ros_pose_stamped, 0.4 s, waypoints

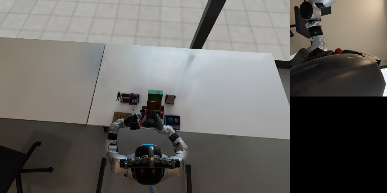R 228 33 260, -23 97 10, 12 -7 99, 16, tips -29 70 133, -27 90 124, -56 38 53. L 244 59 230, -26 -47 84, 65 -73 -20, 25, tips 29 66 128, 30 98 124, 58 42 50. Camera 26 15 1137, 40 1 -92, 3 -100 0
right_pose: {position: {x: 0.2279, y: 0.0333, z: 0.2601}, orientation: {x: 0.042, y: -0.670, z: -0.731, w: 0.123}}
right_gripper: {position: 0.0162}
right_thumb: {thumb_x: -0.0290, thumb_y: 0.0704, thumb_z: 0.1327}
right_index: {index_x: -0.0269, index_y: 0.0904, index_z: 0.1243}
right_middle: {middle_x: -0.0561, middle_y: 0.0385, middle_z: 0.0530}
left_pose: {position: {x: 0.2440, y: 0.0588, z: 0.2297}, orientation: {x: 0.210, y: 0.183, z: -0.906, w: 0.319}}
left_gripper: {position: 0.0246}
left_thumb: {thumb_x: 0.0289, thumb_y: 0.0662, thumb_z: 0.1277}
left_index: {index_x: 0.0297, index_y: 0.0976, index_z: 0.1243}
left_middle: {middle_x: 0.0583, middle_y: 0.0425, middle_z: 0.0504}

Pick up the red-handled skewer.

right_pose: {position: {x: 0.2282, y: 0.0330, z: 0.2604}, orientation: {x: 0.043, y: -0.670, z: -0.731, w: 0.122}}
right_gripper: {position: 0.0000}
right_thumb: {thumb_x: -0.0290, thumb_y: 0.0705, thumb_z: 0.1326}
right_index: {index_x: -0.0271, index_y: 0.0909, index_z: 0.1245}
left_pose: {position: {x: 0.2378, y: 0.0433, z: 0.2526}, orientation: {x: 0.193, y: 0.144, z: -0.935, w: 0.260}}
left_gripper: {position: 0.0306}
left_thumb: {thumb_x: 0.0288, thumb_y: 0.0670, thumb_z: 0.1275}
left_index: {index_x: 0.0295, index_y: 0.0968, index_z: 0.1240}
